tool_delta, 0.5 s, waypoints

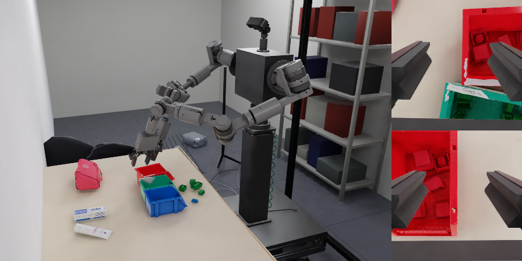R -239 770 1705, -37 90 -23, -50 2 87, 59. L -275 753 1592, -31 89 35, 86 11 50, 58. Camera 896, 0 34 94, 100 0 0

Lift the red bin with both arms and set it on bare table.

R485496530500499500483 L486507536499500502484
